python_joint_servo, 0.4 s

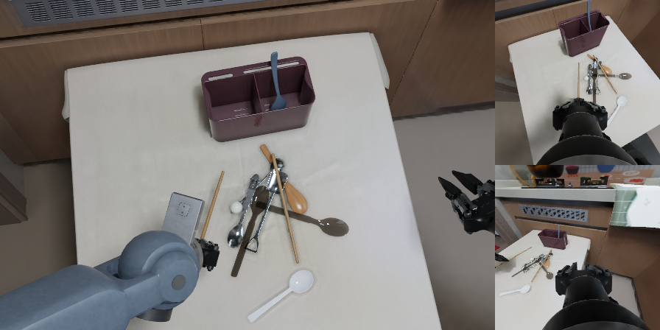R joints -33 14 -57 107 67 14 23, 399 -296 176, 73 23 -64, 30 -95 -1, 22. L joints 24 -47 55 -99 -88 30 -44, 378 101 68, 32 -14 -94, -41 -91 0, 5. Camera 106 60 1154, 34 -5 -94, -14 -99 0
right.servo_j([-0.575, 0.246, -1.000, 1.874, 1.176, 0.238, 0.396])
right.gripper.move(0.022)
left.servo_j([0.418, -0.828, 0.963, -1.724, -1.537, 0.520, -0.775])
left.gripper.move(0.005)

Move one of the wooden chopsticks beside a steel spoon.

left.servo_j([0.432, -0.972, 0.869, -1.558, -1.790, 0.350, -1.003])
left.gripper.move(0.000)
